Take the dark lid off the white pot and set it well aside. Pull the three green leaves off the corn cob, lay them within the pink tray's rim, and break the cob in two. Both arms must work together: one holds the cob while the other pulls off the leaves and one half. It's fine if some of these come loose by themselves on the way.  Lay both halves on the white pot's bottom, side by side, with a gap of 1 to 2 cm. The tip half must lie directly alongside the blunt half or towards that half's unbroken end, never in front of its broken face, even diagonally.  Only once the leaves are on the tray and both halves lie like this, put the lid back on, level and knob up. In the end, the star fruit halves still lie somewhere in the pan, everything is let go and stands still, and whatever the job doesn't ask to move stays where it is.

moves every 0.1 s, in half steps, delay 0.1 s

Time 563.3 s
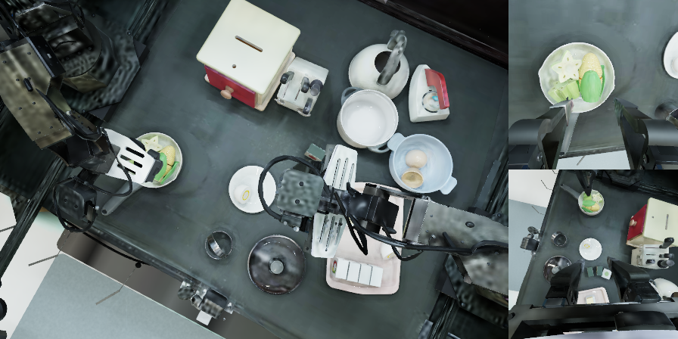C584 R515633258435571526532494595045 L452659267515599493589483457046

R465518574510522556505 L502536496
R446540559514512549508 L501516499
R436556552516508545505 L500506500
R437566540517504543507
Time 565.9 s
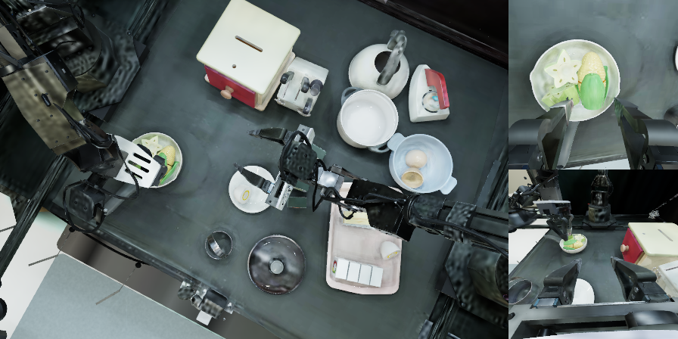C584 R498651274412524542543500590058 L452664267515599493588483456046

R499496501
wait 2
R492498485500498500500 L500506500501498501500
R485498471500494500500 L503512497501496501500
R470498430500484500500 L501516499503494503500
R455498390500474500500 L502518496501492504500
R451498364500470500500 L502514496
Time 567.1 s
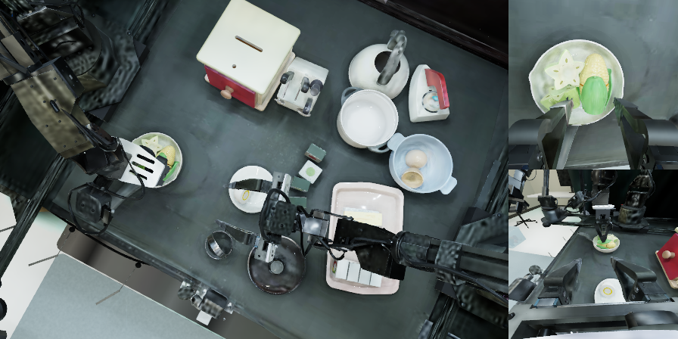C584 R488651246405523522523501597058 L452666267513599494590485460046

R488500420500484500500 L502502496
R495498459500492500500 L502502496
R498498480 L502502496
R499498487 L502502496
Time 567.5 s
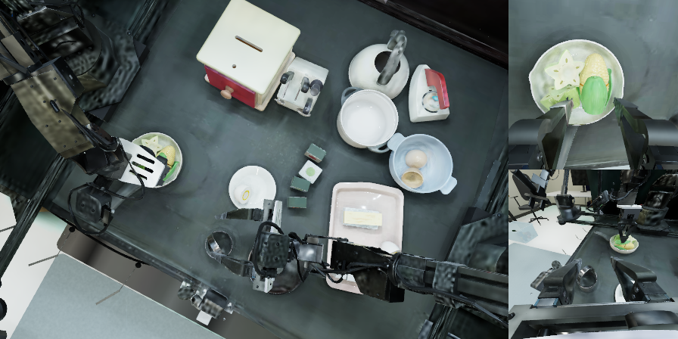C584 R486651234404523514515501599058 L452666267513599494590485460046

R499498490 L502502496
R499498487 L502502496
R499498490 L502502496
R499498493 L502502496
R499498493 L502502496
R499498493 L502502496
R499498493 L502502496
R499498493 L502502496
R499498493 L502502496
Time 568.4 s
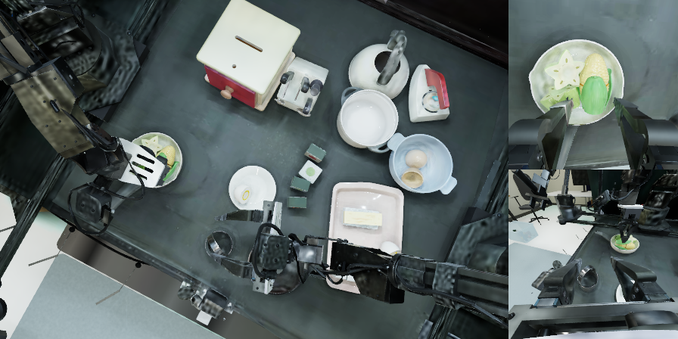C584 R486651234404523514515501599058 L452666267513599494590485460046

R500498494 L502502496
L502502496
L502502496
L502502496
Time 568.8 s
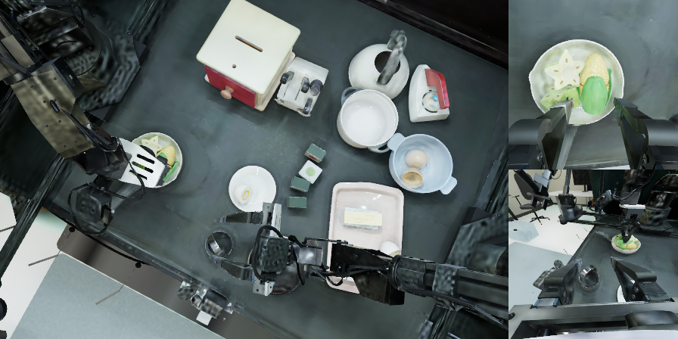C584 R485651233404523514514500599058 L452667267513599494590485460046

L502502496
L503500495
hold
L502500496
hold
hold
L502500496
L502500496
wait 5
L501504499
L501508499
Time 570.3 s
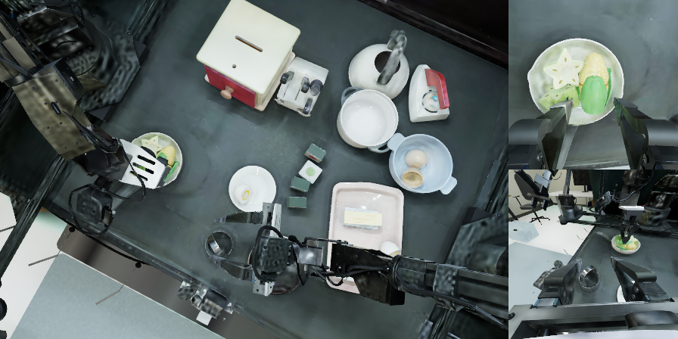C584 R485650233404523514514500599058 L452667266513599494591485460046

L503516497500498500500
L506520497500496503500
L504520499
L503518503
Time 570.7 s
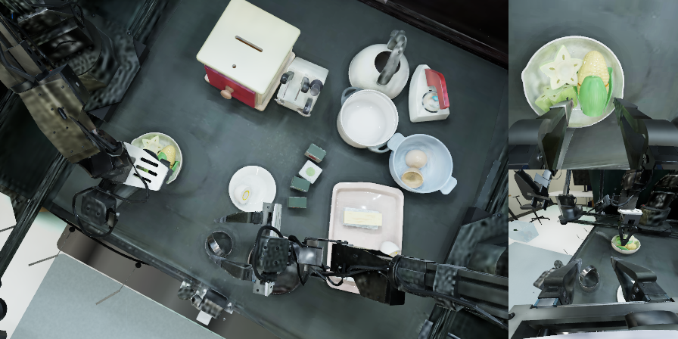C584 R485651233404523514514500599058 L453669265513599494591486462046

L498512504
L497510505
L497510508
L497508508
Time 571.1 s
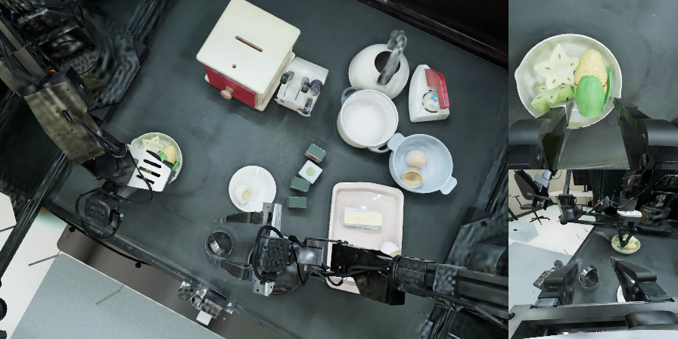C584 R485651233404523514514500599058 L454670264513599493592485462046

L495508507
L495508507
L497508508
L497506508
L494508508
L494508508
L494508508
L494508508
L497508508
L494508508
L495508510
L495508510
L495506512
L493506517
L493504517
L493506517
L495504512
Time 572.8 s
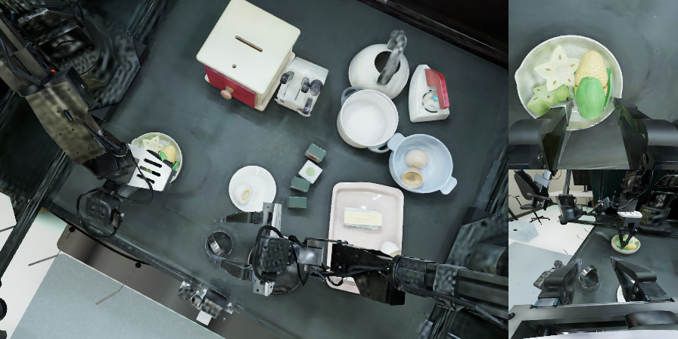C584 R485651233404523514514500599058 L454670265513599493592486463046

L495502510
L495502510
L495502510
L495502510
L495502510
L495502510
L495502510
L497500508
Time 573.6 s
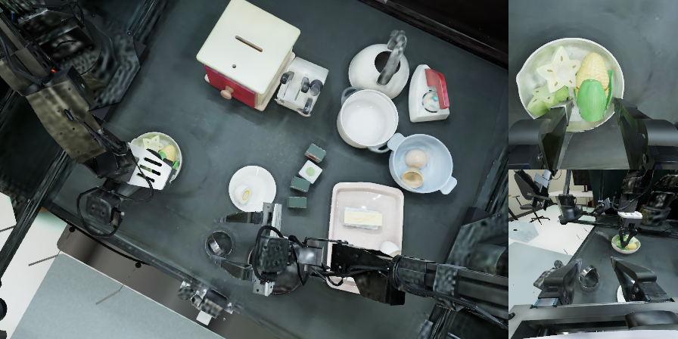C584 R485651233404523514514500599058 L453671266512599494592486462046

L498500504
hold
hold
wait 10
L500498500500500500460
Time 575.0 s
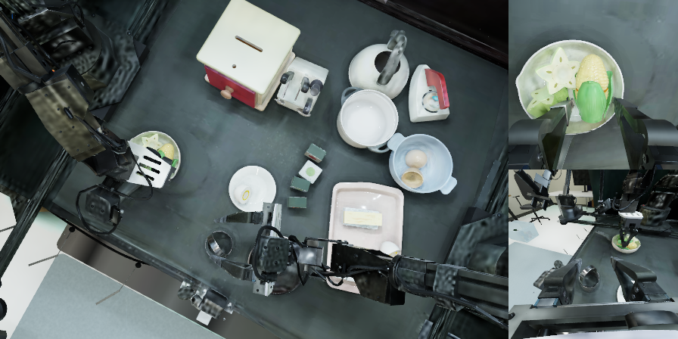C584 R485651233404523514514500599058 L453671267512599494592487462046

L500498500500500500460
L500500500500500500461
L500502500500500500468
L500502500500500500469
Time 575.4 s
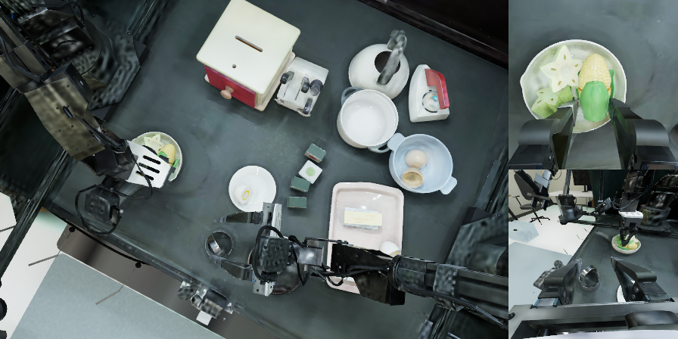C584 R485651233404523514514500599058 L453671267512599494592487462032

L500502500500500500469
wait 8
R505492509511496501500 L500494500
R509484516521494503500 L500488500
R526466535549488507500 L497468500
R544452555573484510500 L499448499
